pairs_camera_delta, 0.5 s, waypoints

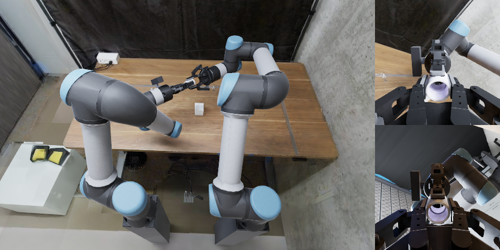R 17 -201 1011, -83 41 -37, 34 91 25, 31. L 5 -196 1005, 83 -41 38, 44 7 -89, 31. Camera 1016, 0 -55 -84

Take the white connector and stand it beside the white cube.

R: position x=+0 y=+0 z=+0 rotation rx=+0.1 ry=+0.1 rz=+0.0 grip=+29 | L: position x=+0 y=+0 z=+0 grip=-31
